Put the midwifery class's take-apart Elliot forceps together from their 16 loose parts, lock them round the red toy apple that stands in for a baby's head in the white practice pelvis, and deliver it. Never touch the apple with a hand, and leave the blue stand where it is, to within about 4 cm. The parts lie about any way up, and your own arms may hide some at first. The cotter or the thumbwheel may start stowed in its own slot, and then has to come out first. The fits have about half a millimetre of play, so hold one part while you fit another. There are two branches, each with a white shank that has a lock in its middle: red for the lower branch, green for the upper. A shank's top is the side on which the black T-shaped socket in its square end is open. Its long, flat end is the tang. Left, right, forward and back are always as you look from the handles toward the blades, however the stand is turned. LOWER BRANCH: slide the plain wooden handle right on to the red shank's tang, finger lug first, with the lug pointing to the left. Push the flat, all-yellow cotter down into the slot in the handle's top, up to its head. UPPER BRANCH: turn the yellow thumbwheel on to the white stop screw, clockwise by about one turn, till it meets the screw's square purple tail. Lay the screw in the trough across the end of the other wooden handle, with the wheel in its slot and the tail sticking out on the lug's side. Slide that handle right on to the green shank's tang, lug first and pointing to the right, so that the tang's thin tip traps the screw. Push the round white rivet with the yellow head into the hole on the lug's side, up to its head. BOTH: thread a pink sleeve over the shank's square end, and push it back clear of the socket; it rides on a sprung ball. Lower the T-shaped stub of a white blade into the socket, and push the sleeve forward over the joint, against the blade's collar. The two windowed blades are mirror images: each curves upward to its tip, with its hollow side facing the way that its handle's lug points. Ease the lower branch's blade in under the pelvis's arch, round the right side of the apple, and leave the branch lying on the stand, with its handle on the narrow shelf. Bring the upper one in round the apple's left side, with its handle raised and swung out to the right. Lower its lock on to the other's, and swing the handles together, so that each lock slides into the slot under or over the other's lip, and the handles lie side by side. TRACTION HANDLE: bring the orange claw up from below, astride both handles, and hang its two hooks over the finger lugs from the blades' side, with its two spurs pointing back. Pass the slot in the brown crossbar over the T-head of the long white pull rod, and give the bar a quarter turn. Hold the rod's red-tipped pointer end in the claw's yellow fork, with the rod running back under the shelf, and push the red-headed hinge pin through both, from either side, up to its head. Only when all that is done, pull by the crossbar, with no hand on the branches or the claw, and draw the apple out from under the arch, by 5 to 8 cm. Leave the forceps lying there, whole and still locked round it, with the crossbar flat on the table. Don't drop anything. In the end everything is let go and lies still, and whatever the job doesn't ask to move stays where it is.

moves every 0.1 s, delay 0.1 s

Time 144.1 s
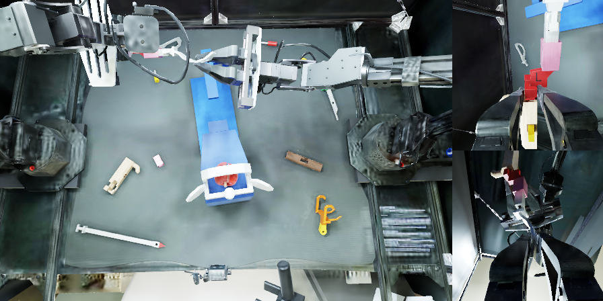C576 R482621322402483503493520402004 L452625334524584549503550413014

R501503503
R501503503
R501502502
R501502503
R501502502
R501502502
R501503502
R501503503
R501503502
R501503503
R502502502
R501501502
R501501503
R501502503
R501501503
R501500503
R501501505
R501502505
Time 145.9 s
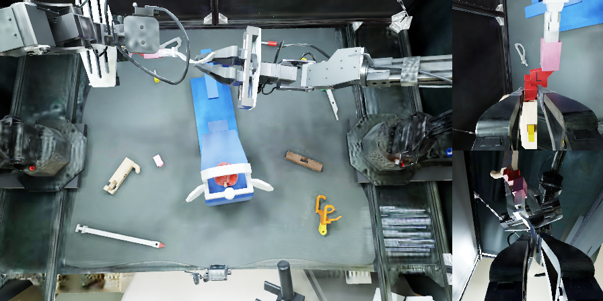C576 R482621322401483503494520402004 L452625334523584549502550413014

R501503505
R502503505
R502504505
R502504505
